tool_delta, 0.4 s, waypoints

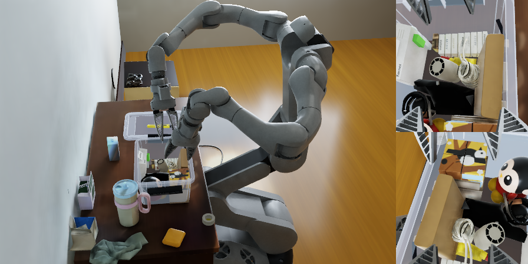R -120 1072 1536, 16 84 -52, -96 1 -27, 50. L -79 1071 1402, -25 91 33, 97 21 14, 79. Camera 1242, 0 56 83, 100 0 0

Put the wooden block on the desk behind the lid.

R513469523500521532494 L504497496500501502499
